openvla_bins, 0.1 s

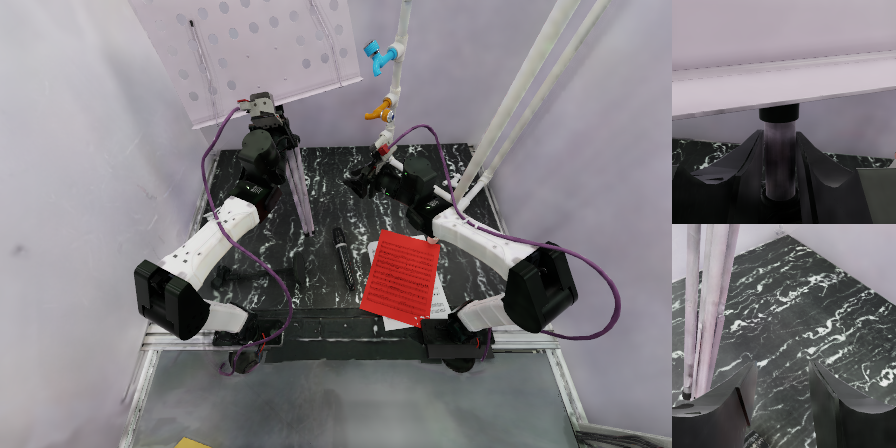R 42 -133 732, -81 -47 35, 58 -69 43, 36. L -139 -264 677, -4 -93 37, 98 -10 -14, 19. Camera 853, -2 -51 -86

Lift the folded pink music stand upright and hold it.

119 124 134 128 129 130 108 130 123 127 139 131 135 0
